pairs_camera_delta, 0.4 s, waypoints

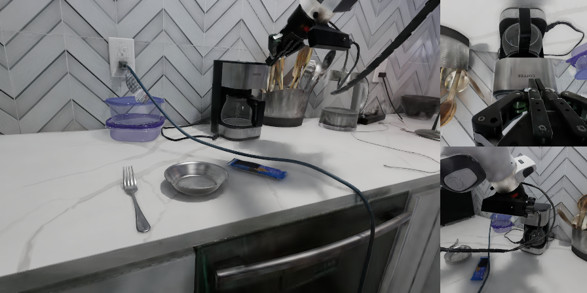R 148 -248 768, -46 46 76, -81 13 -57, 0. Camera 262, 6 -95 -32

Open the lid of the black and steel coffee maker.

position x=-21 y=+17 z=+39 rotation rx=-0.3 ry=+0.0 rz=-0.5
